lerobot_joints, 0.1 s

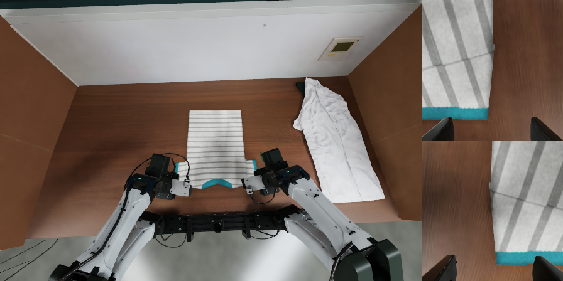R joints 15 64 29 -49 -8 -85, 152 -179 59, 6 17 -98, 98 20 10, 50. L joints -16 61 30 -51 9 85, 151 180 69, 9 -20 -98, -98 16 -12, 50. Camera 62 26 804, 37 -1 -93, -4 -100 -1
{"right_j1.pos": 15.5, "right_j2.pos": 63.7, "right_j3.pos": 29.1, "right_j4.pos": -49.2, "right_j5.pos": -8.4, "right_j6.pos": -85.5, "right_grip.pos": 52, "left_j1.pos": -15.5, "left_j2.pos": 61.0, "left_j3.pos": 29.7, "left_j4.pos": -51.4, "left_j5.pos": 9.0, "left_j6.pos": 84.8, "left_grip.pos": 53}

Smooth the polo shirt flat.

{"right_j1.pos": 15.4, "right_j2.pos": 64.2, "right_j3.pos": 37.0, "right_j4.pos": -53.9, "right_j5.pos": -6.7, "right_j6.pos": -71.0, "right_grip.pos": 53, "left_j1.pos": -15.6, "left_j2.pos": 63.7, "left_j3.pos": 36.8, "left_j4.pos": -54.9, "left_j5.pos": 6.1, "left_j6.pos": 70.8, "left_grip.pos": 53}
